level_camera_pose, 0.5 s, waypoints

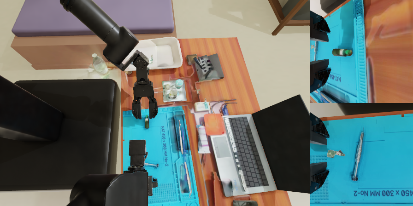R -46 655 -49, 0 100 0, 100 0 3, 35. L -42 656 212, 3 77 -64, 100 0 5, 36. Camera 714, 0 92 39, 100 0 0
R488664238500600500600500503035 L489664303503577436600500505036

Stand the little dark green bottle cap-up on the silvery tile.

R488663238500600500600500503036 L491668303502577436600500504035
